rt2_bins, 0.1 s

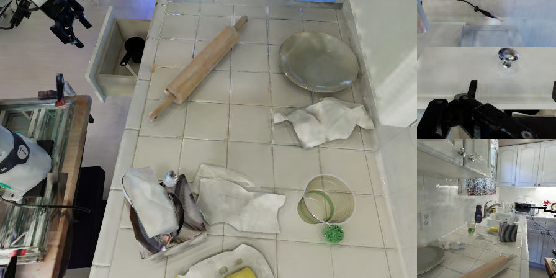R 143 425 -51, 37 -4 -93, 13 99 1, 87. Camera 508 -305 595, 3 45 -89, 100 -6 0

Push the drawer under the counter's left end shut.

0 131 127 117 128 127 128 1
